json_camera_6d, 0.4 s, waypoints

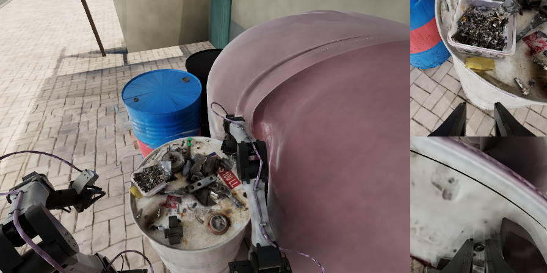R 137 105 1039, 5 66 75, 95 19 -23, 9. L -394 208 744, 51 7 86, 77 41 -49, 23. Camera 834, -2 -70 -72
{"right": {"position": [0.137, 0.105, 1.039], "rotation": [0.299, -0.725, 0.621, 0.953, 0.194, -0.233], "gripper": 0.009}, "left": {"position": [-0.394, 0.208, 0.744], "rotation": [0.384, -0.911, -0.150, 0.768, 0.406, -0.495], "gripper": 0.023}}

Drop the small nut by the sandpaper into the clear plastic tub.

{"right": {"position": [0.137, 0.091, 1.001], "rotation": [0.299, -0.725, 0.621, 0.953, 0.192, -0.234], "gripper": 0.005}, "left": {"position": [-0.394, 0.209, 0.744], "rotation": [0.390, -0.910, -0.143, 0.767, 0.407, -0.496], "gripper": 0.022}}
